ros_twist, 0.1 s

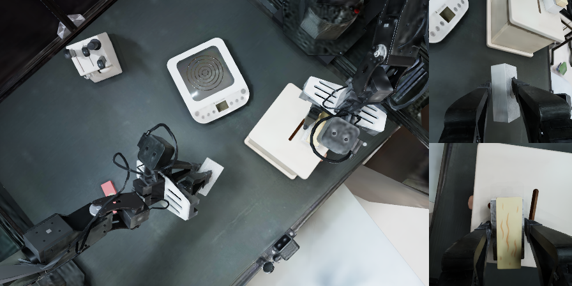R -173 -210 123, -10 38 -92, 96 29 1, 36. L -67 17 117, -22 -77 -60, -86 -14 49, 25. Camera -103 15 717, 10 -9 -99, -70 -71 0

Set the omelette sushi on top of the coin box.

right_twist: {linear: {x: -0.003, y: -0.005, z: 0.004}, angular: {x: 0.00, y: 0.00, z: 0.00}}
right_gripper: {position: 0.058}
left_twist: {linear: {x: 0.021, y: 0.027, z: -0.128}, angular: {x: 0.27, y: 0.22, z: 0.00}}
left_gripper: {position: 0.000}
